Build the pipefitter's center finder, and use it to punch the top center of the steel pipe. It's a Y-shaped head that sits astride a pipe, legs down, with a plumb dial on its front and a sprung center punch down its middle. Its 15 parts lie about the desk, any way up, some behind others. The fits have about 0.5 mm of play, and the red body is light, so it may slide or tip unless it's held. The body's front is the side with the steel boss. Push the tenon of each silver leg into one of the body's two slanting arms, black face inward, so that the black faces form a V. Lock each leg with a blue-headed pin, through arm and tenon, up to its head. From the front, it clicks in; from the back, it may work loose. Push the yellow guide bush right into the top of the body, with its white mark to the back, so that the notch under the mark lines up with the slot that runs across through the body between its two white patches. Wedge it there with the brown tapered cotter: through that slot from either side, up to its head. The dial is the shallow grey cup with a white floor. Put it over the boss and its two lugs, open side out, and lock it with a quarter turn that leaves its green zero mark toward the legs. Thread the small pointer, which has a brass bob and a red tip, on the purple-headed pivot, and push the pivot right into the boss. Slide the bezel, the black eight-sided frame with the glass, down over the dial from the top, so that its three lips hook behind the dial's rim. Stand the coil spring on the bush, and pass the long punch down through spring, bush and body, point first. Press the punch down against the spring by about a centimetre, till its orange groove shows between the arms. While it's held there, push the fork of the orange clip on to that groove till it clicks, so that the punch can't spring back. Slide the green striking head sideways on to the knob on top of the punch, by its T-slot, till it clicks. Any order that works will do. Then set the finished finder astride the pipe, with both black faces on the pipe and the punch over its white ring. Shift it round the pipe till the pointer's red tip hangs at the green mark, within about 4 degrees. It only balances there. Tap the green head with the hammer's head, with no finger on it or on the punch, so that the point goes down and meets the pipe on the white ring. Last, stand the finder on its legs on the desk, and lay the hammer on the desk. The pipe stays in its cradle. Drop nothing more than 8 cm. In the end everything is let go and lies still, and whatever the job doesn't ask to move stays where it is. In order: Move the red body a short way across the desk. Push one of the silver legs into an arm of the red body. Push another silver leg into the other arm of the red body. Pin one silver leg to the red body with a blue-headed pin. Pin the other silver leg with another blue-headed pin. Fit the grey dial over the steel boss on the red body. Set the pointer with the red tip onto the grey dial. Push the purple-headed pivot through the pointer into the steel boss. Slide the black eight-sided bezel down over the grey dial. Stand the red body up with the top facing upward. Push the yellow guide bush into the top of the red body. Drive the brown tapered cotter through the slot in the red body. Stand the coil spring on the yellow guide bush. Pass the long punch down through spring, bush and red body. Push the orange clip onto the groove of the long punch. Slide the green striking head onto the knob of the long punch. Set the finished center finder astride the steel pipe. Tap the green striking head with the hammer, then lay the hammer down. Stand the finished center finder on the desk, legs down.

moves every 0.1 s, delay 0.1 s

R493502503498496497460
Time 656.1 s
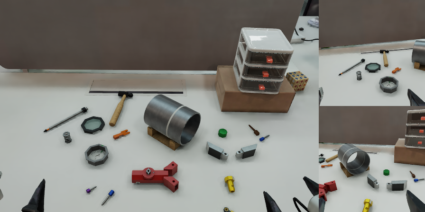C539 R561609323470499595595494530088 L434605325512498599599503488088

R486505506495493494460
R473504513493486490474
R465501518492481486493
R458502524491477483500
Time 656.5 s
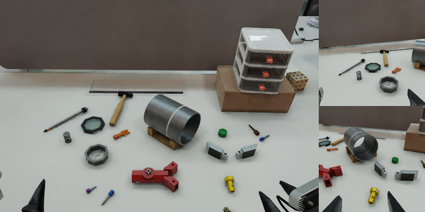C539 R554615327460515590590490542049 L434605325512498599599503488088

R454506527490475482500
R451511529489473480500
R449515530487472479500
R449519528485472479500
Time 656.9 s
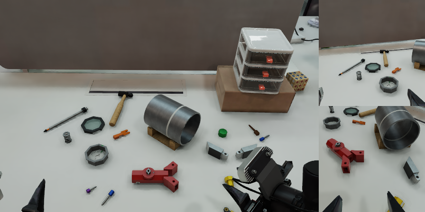C539 R537621337440543568567481571049 L434605325512498599599503488088

R449521526484471479500
R452521523484472480500
R454521520484473481500
R459520515484475482500
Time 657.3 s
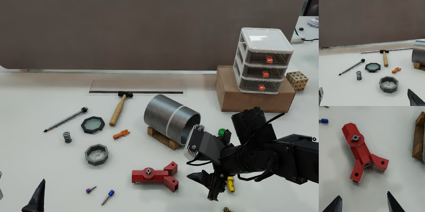C539 R518629350438571534533484593049 L434605325512498599599503488088

R463518512484477483500
R474513505488482487500
R483510499491486490500
R494503498494493495500
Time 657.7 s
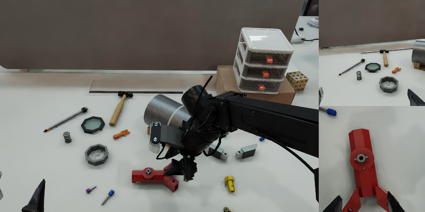C539 R504636356448585505505497600049 L434605325512498599599503488088

R501499499497498498500
R503495499
R501495500
R500496499
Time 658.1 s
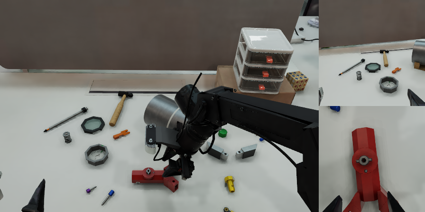C539 R504638355451587500501501600049 L434605325512498599599503488088

R499495499
R499495499
R499495499
R499496500
R499497500
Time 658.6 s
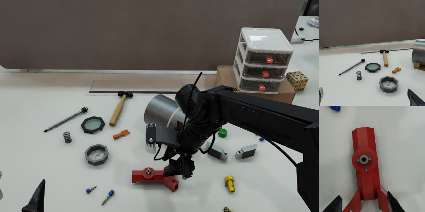C539 R504637355451587500501501600049 L434605325512498599599503488088

R500498500
hold
R492507499
R484515498500498501500
R482521499
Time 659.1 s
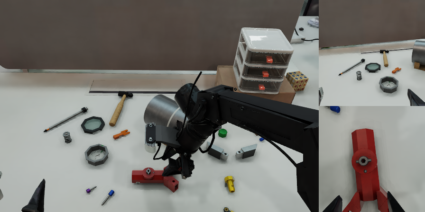C539 R503638356451587500500500600049 L434605325512498599599503488088

R485522498
R490518501
R492516502
R494513500
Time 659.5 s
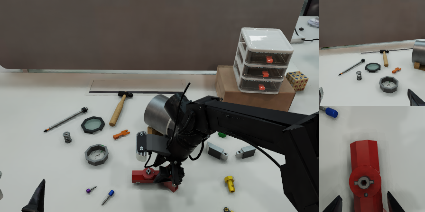C539 R498644355450587499499500600049 L434605325512498599599503488088

R495511499
R499507501
R503505503500502499500
R503504503
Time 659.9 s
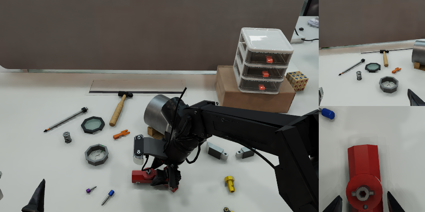C539 R496646355450587499499501600049 L434605325512498599599503488088

R502504502
R501504501500501499460
R501504501500501499460
R501504501500501499466
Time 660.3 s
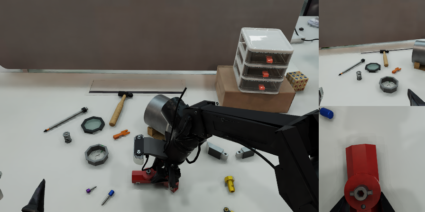C539 R496647355450587499499500600033 L434605325512498599599503488088

R502504501500501499469
R501503501500501499469
R501503501500501499469
R501503500
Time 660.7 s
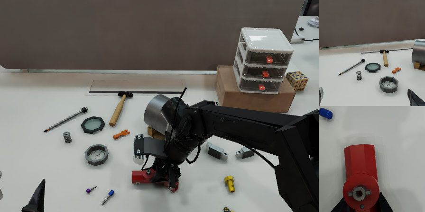C539 R496647355450587499500500600032 L434605325512498599599503488088

R501503500
R502503501
R502503501
R501503500
R501503500
R502503500
R502503500
R502499500
R501496500
R504489495500499500490
R506482491500498500490
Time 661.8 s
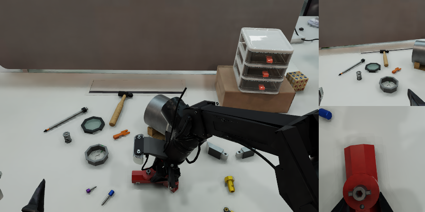C539 R496646355450587500500500600032 L434605325512498599599503488088

R511480477500494500490
R512479469501491502490
R513485465501490503490
R512489465501489504490
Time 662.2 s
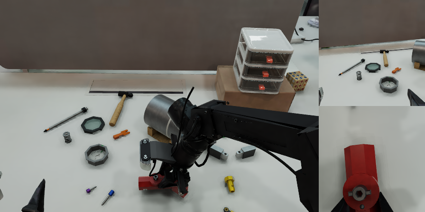C539 R502643347453588496495501600032 L434605325512498599599503488088

R507495473501491504490
R503499481501493505490
R499501491501496504490
R496500496501497504490
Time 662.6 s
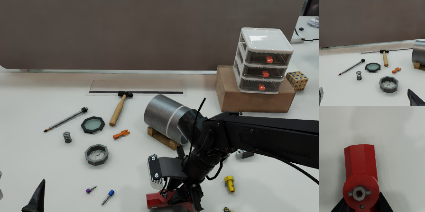C539 R507644337453588492486501599032 L434605325512498599599503488088

R495497500501498504490
R495495499500498504490
R495494499500499503490
R495494498500499503490
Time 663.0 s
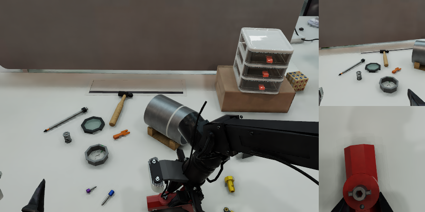C539 R507645337452588493485500599032 L434605325512498599599503488088

R496494499500499503490
R497494499499499503490
R497494499499499503490
R498495499
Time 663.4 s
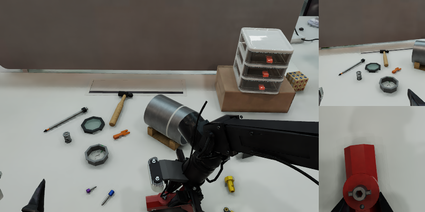C539 R506645337451587492485501599032 L434605325512498599599503488088

R499497499
R499498500
hold
hold
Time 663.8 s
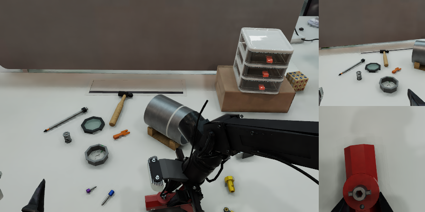C539 R506644337450586491484501599032 L434605325512498599599503488088

hold
R499503499501499500490
R498505499
R498507499501499499490
R499507500
R500508499
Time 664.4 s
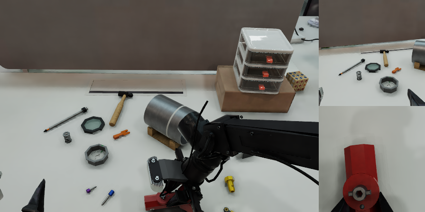C539 R505644337449586492484500599032 L434605325512498599599503488088

R501509500
R501509500
R501508500
R501506500
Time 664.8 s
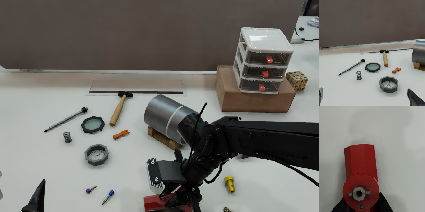C539 R505645337449586492483499599032 L434605325512498599599503488088

R501506500
R502506500
R502505500
R501504500
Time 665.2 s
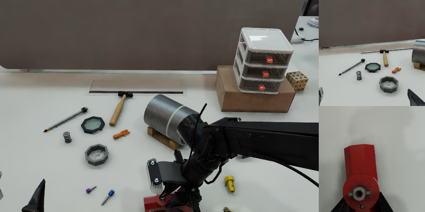C539 R505646337450586492483500599032 L434605325512498599599503488088

R501503500
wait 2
R501500501
R503499501
R503499501500501500514
R502499501500501500511
R502499500500500500508
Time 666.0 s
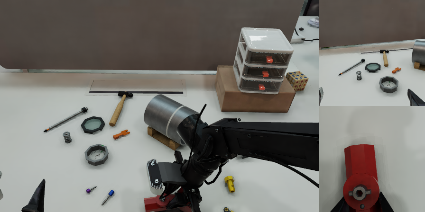C539 R505647337450586492483500599037 L434605325512498599599503488088

R501498501
R501498500
R501498500
R503496500
R504493500
R507486501
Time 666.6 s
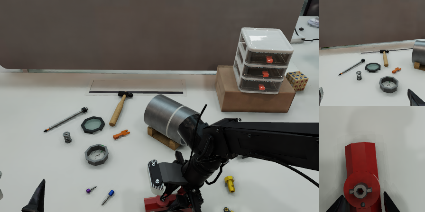C539 R506646337451586492483500599041 L434605325512498599599503488088

R509481501
R516475503
R520471503500500499500
R531478514501499495500
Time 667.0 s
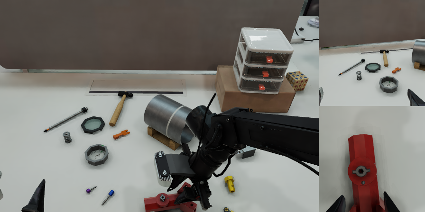C539 R511639338451587493484499599041 L434605325512498599599503488088

R540488523501497490500
R549498529502497486500
R552502529501496484500
R553502531501495484500
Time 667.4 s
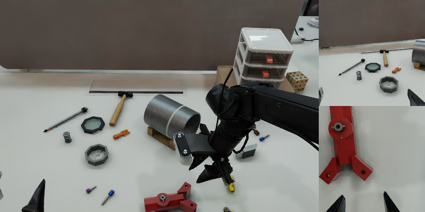C539 R525634349461592495482498598041 L434605325512498599599503488088

R554503531501495484500
R555503531501495483489
R554502532502495483489
R554502531502495484494
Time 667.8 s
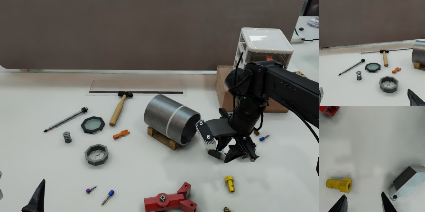C539 R545634364480598497477498597035 L434605325512498599599503488088

R554502530501496484500
R544502522500497486500
R534502514499497489500
R515501505498497494500
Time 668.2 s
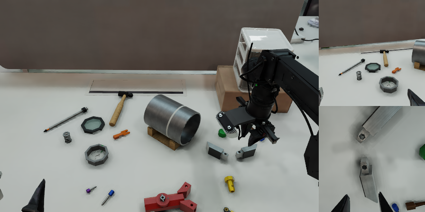C539 R564634377497600501473498596032 L434605325512498599599503488088

R502502499498497497500
R498501496
R499501497
R501501498
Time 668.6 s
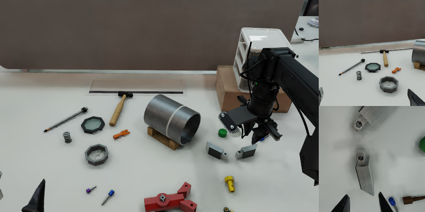C539 R565634378500600501471500596032 L434605325512498599599503488088

R502500498
R502500498
R501500498
hold
hold
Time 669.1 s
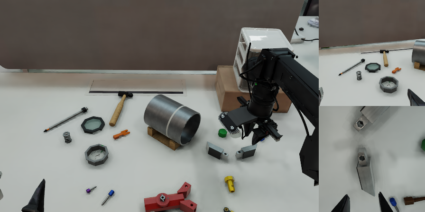C539 R565635377501600500471500596032 L434605325512498599599503488088

hold
hold
R503510501501500501500
R505520502502500502500
R502523505502500502500
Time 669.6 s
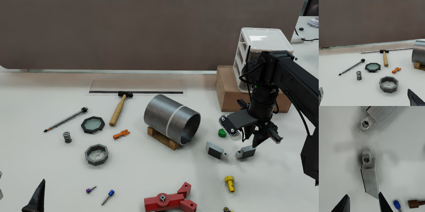C539 R566638376501600498470502595032 L434605325512498599599503488088

R501520507503500502500
R499517505
R498516503
R498511503
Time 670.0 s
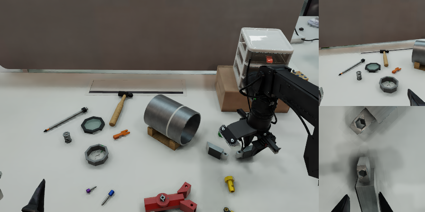C539 R567646376500600499470501595032 L434605325512498599599503488088

R499507503
R497502503
R494499502501499501500
R495499502
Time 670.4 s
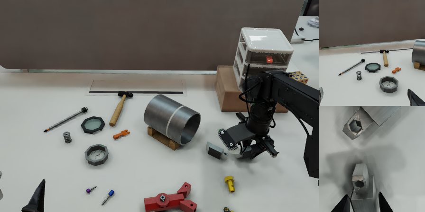C539 R567649377500600500470500595032 L434605325512498599599503488088

R496499502
R498499502501500501468
R499499502501500501468
R499499501501500501483
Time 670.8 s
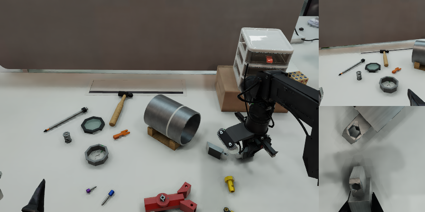C539 R566649377500600500469500595018 L434605325512498599599503488088

R499499501500500501483
R499500501500500501483
hold
hold
hold
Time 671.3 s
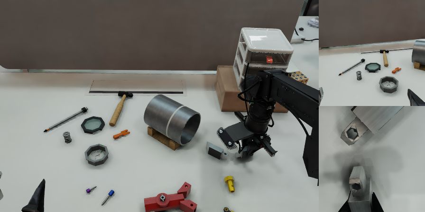C539 R566648377499600501469499595018 L434605325512498599599503488088

hold
R500497499 L509505502498506502460
R500493498 L517511505496512505460
R495481496500497499490 L531518506493521507475
R489470495500495499490 L540522506492527509494
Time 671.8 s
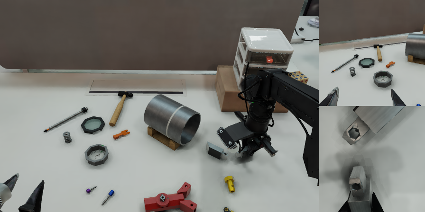C539 R565647377499600500469500595018 L438609326521505598598505479052

R477463490501489499490 L543522504492531509500
R469462485500484499490 L542518503494531509500
R459471479500479499490 L543515504495532508500
R453479476500476499490 L544517504495532509500
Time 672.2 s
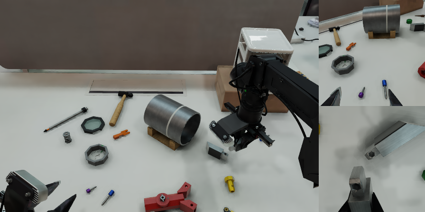C539 R556636373499600500455499589018 L453622328554525581582508443049

R450495476500475499490 L545521504494533509500
R450507478501475499490 L545524505493534509500
R457519482502479499490 L544527503492534509500
R463524486503482500490 L543530501491534509500
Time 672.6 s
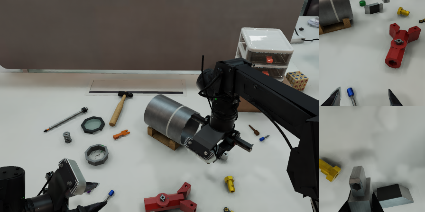C539 R536636363500600498429501570018 L470631332577541549551506414049

R474525490503488500490 L535526497492528507500
R482524493502492500490 L526520493493522504500
R491515497502496500490 L513509493496513501500
R496509500 L503502495498506500500
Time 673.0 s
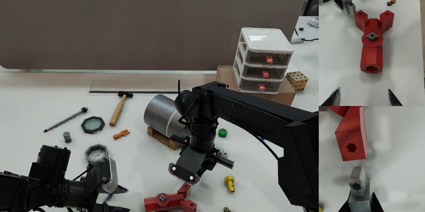C539 R526646358500600499419500558018 L482640333584551518521500402049

R501503502 L501498496
R503500503502501500490 L501498497
R503498503 L501499497
R502497502 L501498497
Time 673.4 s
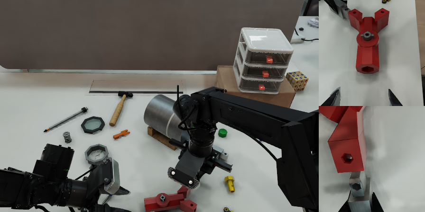C539 R526648357499600499418500557018 L482641332584552516519500402049

R502497502 L501498497
R501496502 L501498497
R501497501 L501498497
R501497502 L501499498
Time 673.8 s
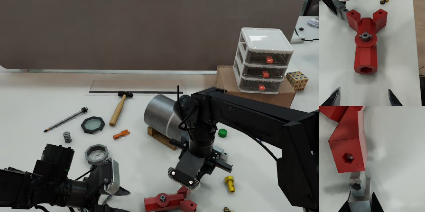C539 R526648357499600499418500558018 L482641332584552515518499402049

R501497501
hold
hold
hold
